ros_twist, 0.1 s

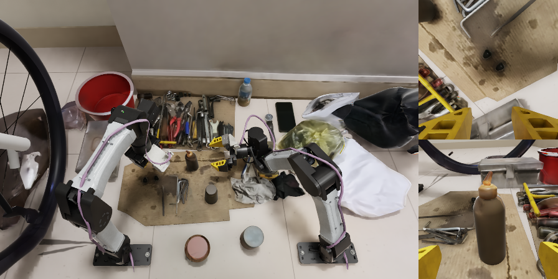R 347 35 109, -6 99 -11, 100 6 0, 80. L 281 261 210, -1 3 -100, -85 53 2, 33. Camera -104 44 994, 51 1 -86, -1 -100 -1

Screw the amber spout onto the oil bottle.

right_twist: {linear: {x: 0.000, y: 0.000, z: 0.000}, angular: {x: 0.00, y: 0.00, z: 0.00}}
right_gripper: {position: 0.080}
left_twist: {linear: {x: -0.003, y: 0.004, z: 0.003}, angular: {x: 0.00, y: 0.00, z: 0.00}}
left_gripper: {position: 0.033}
